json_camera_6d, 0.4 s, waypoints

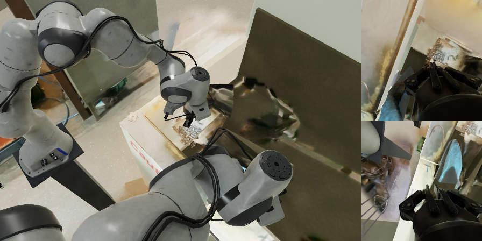R 193 270 783, 0 53 85, 45 -76 47, 22. L 36 15 1132, -9 51 85, 33 -79 51, 5. Camera 972, -1 -52 -85
{"right": {"position": [0.193, 0.270, 0.783], "rotation": [-0.891, -0.384, 0.241, 0.453, -0.759, 0.467], "gripper": 0.022}, "left": {"position": [0.036, 0.015, 1.132], "rotation": [-0.939, -0.331, 0.099, 0.333, -0.791, 0.513], "gripper": 0.005}}

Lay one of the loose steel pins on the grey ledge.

{"right": {"position": [0.193, 0.269, 0.782], "rotation": [-0.891, -0.384, 0.242, 0.454, -0.759, 0.467], "gripper": 0.022}, "left": {"position": [-0.044, 0.032, 1.056], "rotation": [-0.947, -0.288, 0.142, 0.320, -0.803, 0.503], "gripper": 0.000}}
